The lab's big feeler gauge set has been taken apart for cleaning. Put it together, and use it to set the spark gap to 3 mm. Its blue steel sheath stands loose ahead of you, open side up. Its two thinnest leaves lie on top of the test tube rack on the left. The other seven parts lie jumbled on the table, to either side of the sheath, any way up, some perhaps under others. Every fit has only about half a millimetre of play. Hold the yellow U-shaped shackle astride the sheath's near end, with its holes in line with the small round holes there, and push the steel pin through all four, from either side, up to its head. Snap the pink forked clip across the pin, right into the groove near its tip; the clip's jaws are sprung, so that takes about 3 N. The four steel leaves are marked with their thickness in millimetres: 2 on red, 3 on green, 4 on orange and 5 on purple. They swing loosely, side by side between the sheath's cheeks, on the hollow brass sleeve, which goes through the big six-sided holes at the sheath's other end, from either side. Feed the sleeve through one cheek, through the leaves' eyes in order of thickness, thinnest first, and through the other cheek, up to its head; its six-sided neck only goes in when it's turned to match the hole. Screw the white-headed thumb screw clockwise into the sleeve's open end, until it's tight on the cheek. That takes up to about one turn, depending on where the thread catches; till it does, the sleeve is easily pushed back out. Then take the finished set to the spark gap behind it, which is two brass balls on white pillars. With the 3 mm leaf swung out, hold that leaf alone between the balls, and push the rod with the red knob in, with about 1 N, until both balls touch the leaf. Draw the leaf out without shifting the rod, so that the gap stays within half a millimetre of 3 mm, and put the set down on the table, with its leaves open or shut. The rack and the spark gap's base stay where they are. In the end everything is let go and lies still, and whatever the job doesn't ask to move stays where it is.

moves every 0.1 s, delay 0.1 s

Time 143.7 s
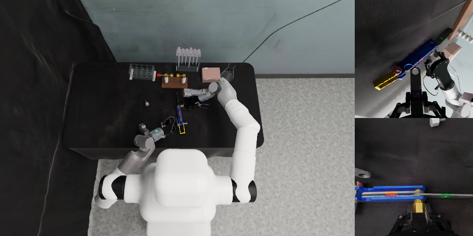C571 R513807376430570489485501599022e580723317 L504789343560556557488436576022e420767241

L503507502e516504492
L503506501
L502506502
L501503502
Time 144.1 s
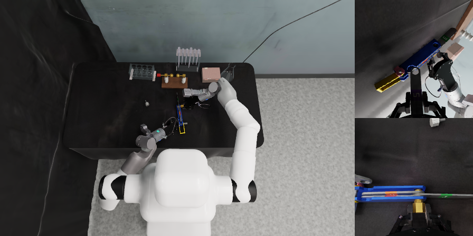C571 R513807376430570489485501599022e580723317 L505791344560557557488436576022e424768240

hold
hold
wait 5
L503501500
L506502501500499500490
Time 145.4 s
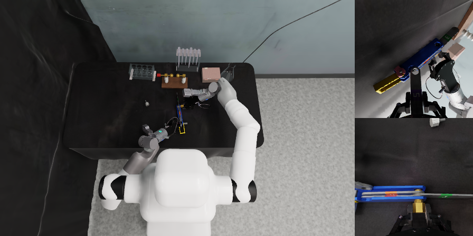C571 R513807376430570489485501599022e580723317 L508793344559557558488436576022e426769240

L504500504e509503501
L501501506
L498501507
L498501507
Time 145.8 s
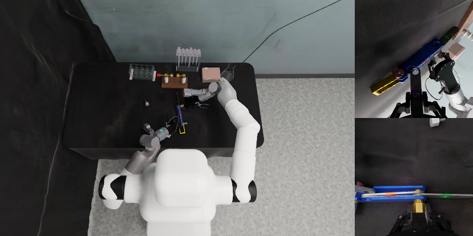C571 R513807376430570489485501599022e580723317 L509793346559557558488436576022e429770242

L498501507
L498502506
L498502506
L498503507
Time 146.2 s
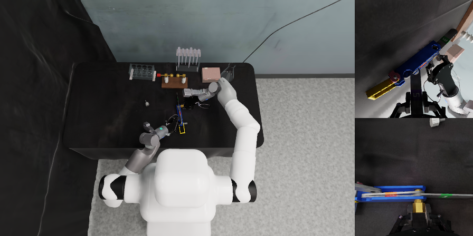C571 R513807376430570489485501599022e580723317 L508794349559557557488436576022e429770243

L499502507
L499502507
L498503507e508502502
L498503506e508502501
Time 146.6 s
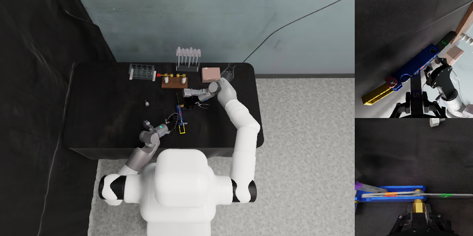C571 R513807376430570489485501599022e580723317 L508794352559556558488436576022e430770245

L498503506
L498503506
L498502507
L499502507
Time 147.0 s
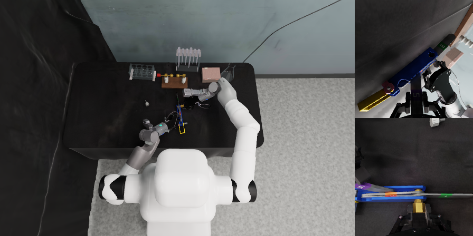C571 R513807376430570489485501599022e580723317 L508795354559557558488436576022e432771246

L498501507
L498501507
L498501507e507501503
L499501507e508502503
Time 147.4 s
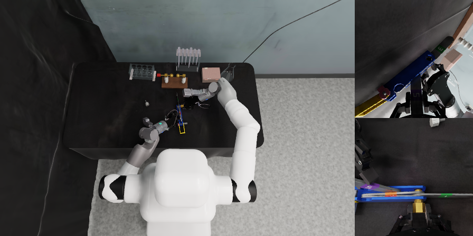C571 R513807376430570489485501599022e580723317 L507796356559557557488436576022e432771248

L499500505
L499500505
L498500506
L499500505
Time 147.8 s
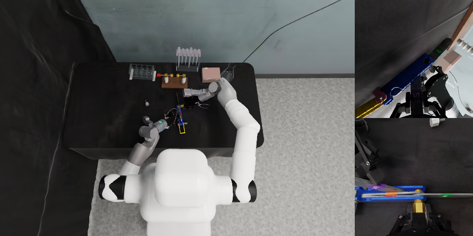C571 R513807376430570489485501599022e580723317 L507796359559557558488436576022e434772250

L499500506
L499500507
L499500505
hold
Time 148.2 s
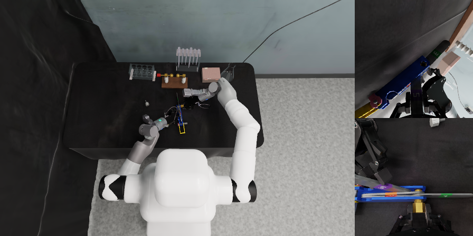C571 R513807376430570489485501599022e580723317 L507796361559557558488436576022e434772251

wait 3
R501500500
R502500501
R502500501
R502500501
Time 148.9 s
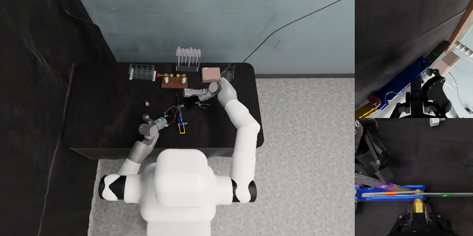C571 R514807376430570489485501599022e580723317 L506796361559557558488436576022e434772252

R502500500
R502500500
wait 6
L499500502
L499500505
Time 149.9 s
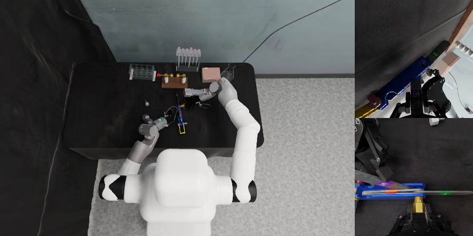C571 R514807376430570489485501599022e580723317 L506796361559557557488436576022e434772252

L499499506
L499499506
L499500506
L499500506500499500490
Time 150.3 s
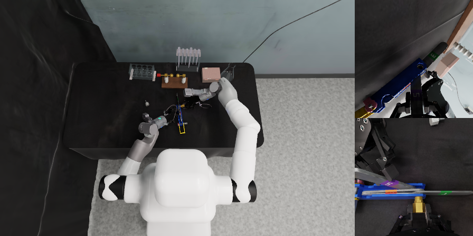C571 R515807376430570489485501599022e580723317 L506796364559557557488436576022e435772254

L499500506
L499500506
L499500505
L499499504
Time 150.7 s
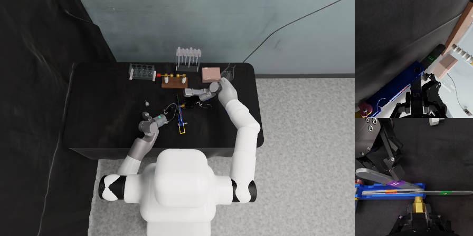C571 R515807376430570489485501599022e580723317 L506796366559557558487436576022e435772255

L499500503
L499500502
L500500501
hold
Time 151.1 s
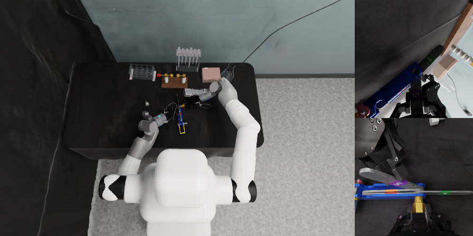C571 R515807376430570489485501599022e580723317 L506796366559557558487436576022e435772256

hold
hold
R500500500500501501490
R499500500
hold
R498500500
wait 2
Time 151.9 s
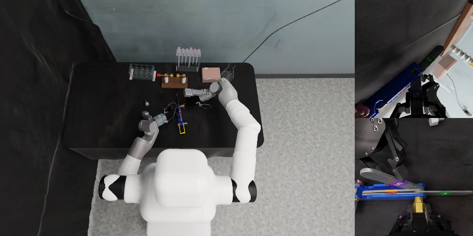C571 R514807376429570489486501599022e581723317 L506796367559557558487436576022e435772256

R499500500
R498500500
R498501500
R498500500
R498500500
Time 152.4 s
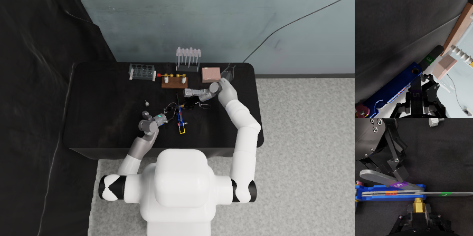C571 R514807376429570489486501599022e581723317 L506796367559557558487436576022e435772256

R498500500
R498500500
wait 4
R499500500
R498500500
hold
hold
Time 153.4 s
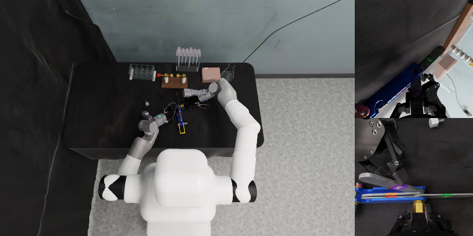C571 R513807376429570489486501599022e580723317 L506796367559557558487436576022e435772256

R499500500
hold
R499500500
R499500500
R498500500
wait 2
R499500500
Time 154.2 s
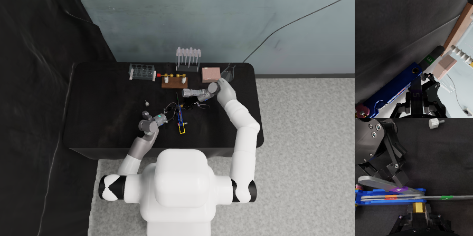C571 R512807376429570489486501599022e580723317 L506796367559557558487436576022e435772256

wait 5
L499500500500500499514
L498500500500500499509
L495496496500500500506
L491492492
L487490492
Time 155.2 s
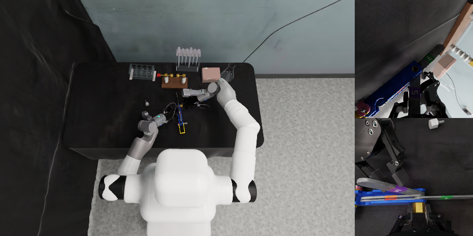C571 R512807376429570489486501599022e580723317 L504794365559556558487436576030e434772255

L485491493
L479493497503500506500e495499492
L473494499505500511500e491498494
L477497503506501513500
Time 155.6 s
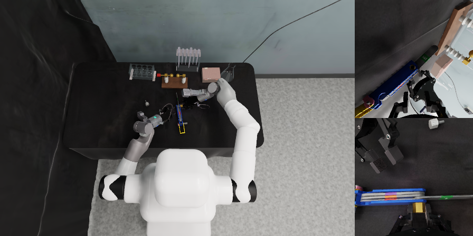C571 R512807376429570489486501599022e580723317 L498791364556558559491433574030e432771253

L480501506507502516500
L484503506507503517500
L485502506507503518500
L485503506506503518500
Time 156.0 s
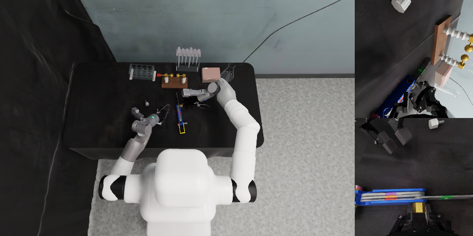C571 R512807376429570489486501599022e580723317 L489792366542564565512425566030e426770255

L486502506506504517500
L485502506506504518500
L485503506505503519500
L485503506504503518500
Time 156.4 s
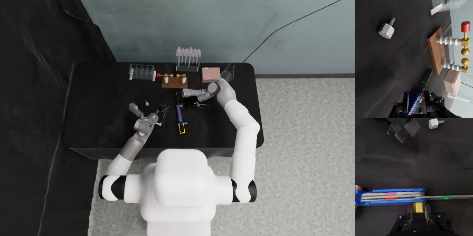C571 R512807376429570489486501599022e580723317 L483793369527567569535426558030e421768260

L485503507503504518500
L484503507503504519500
L484502507503504518500
L485504506502504518500
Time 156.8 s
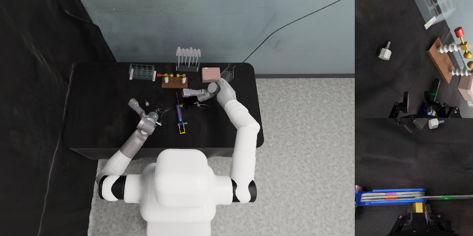C571 R512807376429570489486501599022e580723317 L477794372515569571553434553030e418766264

L484504507501504519500
L485503507500504519500
L484502507501503519500
L484502507500503518500
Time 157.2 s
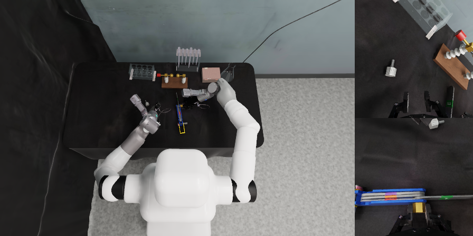C571 R512807376429570489486501599022e580723317 L470795375497569572574453548030e416764271

L484504507499504518500
L483502508499504519500
L483503507498503519500e506500509
L485503507498503518500e509501507
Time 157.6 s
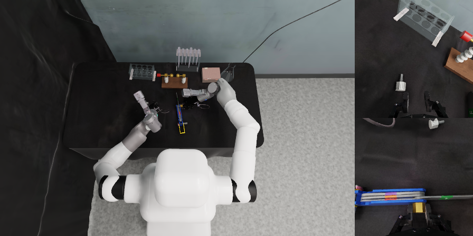C571 R512807376429570489486501599022e580723317 L463796378482567572587476544030e416762276

L488504505497503515500
L491502504498502511500
L494504503499501507500
L496507502499500504500e509506496
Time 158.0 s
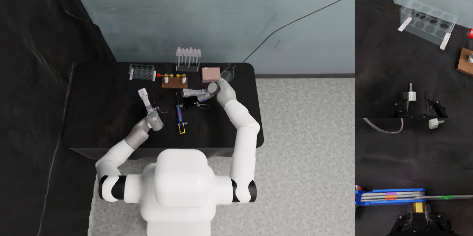C571 R512807376429570489486501599021e580723317 L459797379473565571591492542030e419762278

L497508501499500504500e511507493
L498509499499500503500
L496509500499501503500
L496508500499501503500
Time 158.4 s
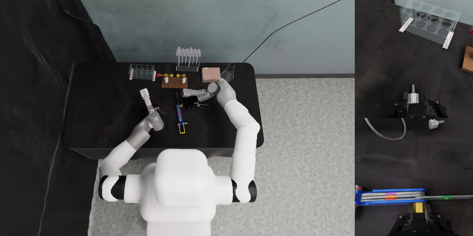C571 R512807376429570489486501599021e580723317 L458799380471565571591496541030e421764277

L497505500e508505494
L499502500e508505494
L500503498
L498502499
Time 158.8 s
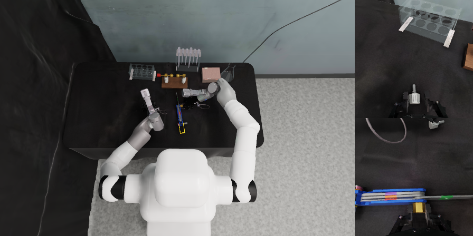C571 R512807376429570489486501599021e580723317 L458801380470564571591498540030e423765276

L499501500
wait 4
L499505500
L499509500
L499511499
L500508499e511506492
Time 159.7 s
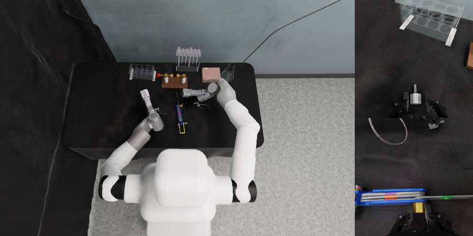C571 R512807376429570489486501599021e580723317 L457803380470564570591498541030e423765275

L500507499e514508490
L501509498
L500509499
L500505500
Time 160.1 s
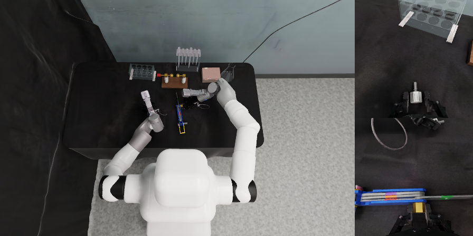C571 R512807376429570489486501599021e580723317 L457806380470564570591498540030e426767272

L500503499e510505494
L501503499e513506492
L501504498499499499470
L500501499499499500470
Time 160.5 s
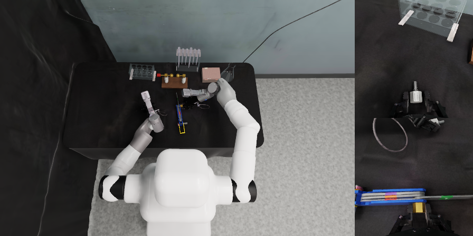C571 R512807376429570489486501599021e580723317 L457808380470565570591498541021e429768270

L500500500500500500479
L500500501500500500479
L499500500500500500479
hold
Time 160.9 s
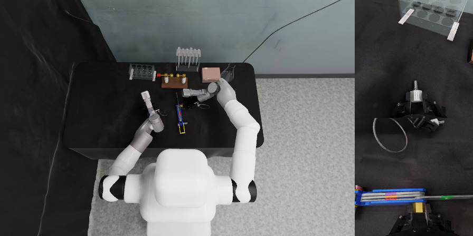C571 R512807376429570489486501599021e580723317 L457808380470565570591499541021e429768270

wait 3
L502489500499502500490
L504479500497505499490
L508481501495510498490
L509490501493514498490e498500499
L510496500492516498490e498500499
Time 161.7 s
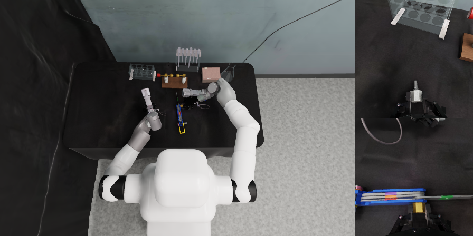C571 R512807376429570489486501599021e580723317 L460803379479570568595500530021e427768271

L511498499492516496490
L510498500493516496490
L508497501494516497490
L510498501494517497490
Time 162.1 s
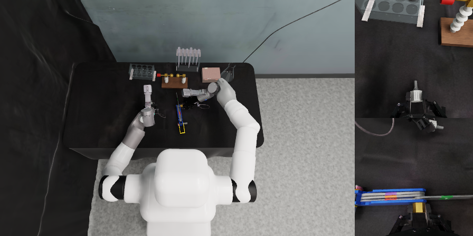C571 R512807376429570489486501599021e580723317 L465803378499579561600497506021e423766272

L509498501495517497490
L508498501495517497490
L508500500495517497490e468475521
L508499500496517496490e465469524
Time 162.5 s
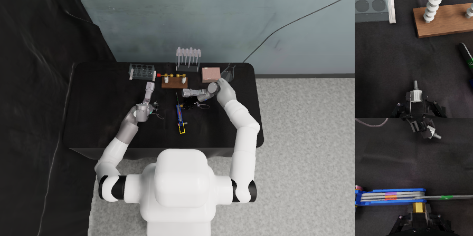C571 R512807376429570489486501599021e580723317 L471803377520583552597489480021e416761278

L504499501497517498490
L507500501497517497490
L509500500497518496490e480469522
L507501500497517495490e481466523
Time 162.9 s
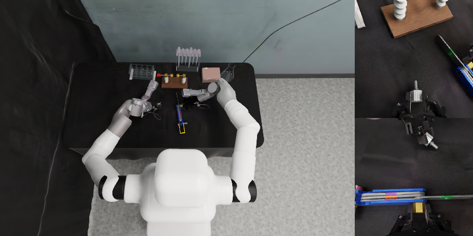C571 R512807376429570489486501599021e580723317 L477803376538584539588480457021e405750286

L505500502498517496490
L507500501499517495490
L508500501500517494490
L507501500499517494490
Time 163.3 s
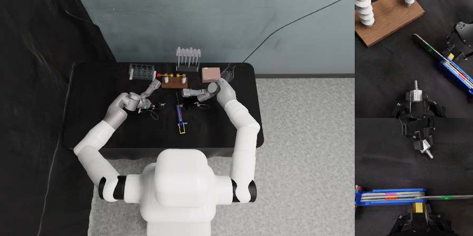C571 R512807376429570489486501599021e580723317 L482803375556579523569470434021e401739295

L507501501499516494490
L510501501500516493490
L510501500501516492490
L510502500501516492490
